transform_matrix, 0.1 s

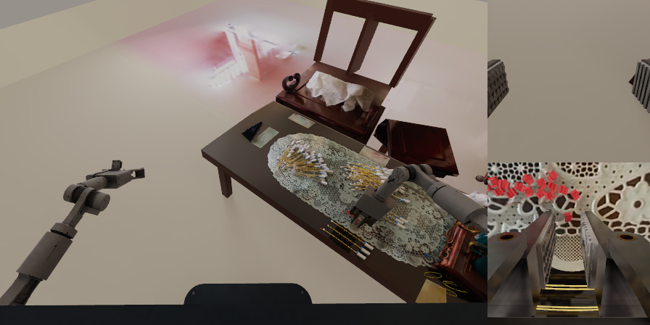R 446 -445 19, -2 3 -100, -66 -75 -1, 17. L 600 452 177, 72 2 -69, 1 -100 -2, 81. Base. Camera 64 2 912, 61 1 -79, 0 -100 -1
right matrix: 0.752 -0.659 -0.023 0.446 -0.658 -0.752 0.032 -0.445 -0.039 -0.009 -0.999 0.019; gripper: 0.017
left matrix: 0.692 0.011 0.722 0.600 -0.010 -1.000 0.024 0.452 0.722 -0.024 -0.691 0.177; gripper: 0.081
base: 0.000 0.000 0.000

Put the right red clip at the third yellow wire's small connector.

right matrix: 0.752 -0.659 -0.023 0.446 -0.658 -0.752 0.032 -0.445 -0.039 -0.009 -0.999 0.016; gripper: 0.019
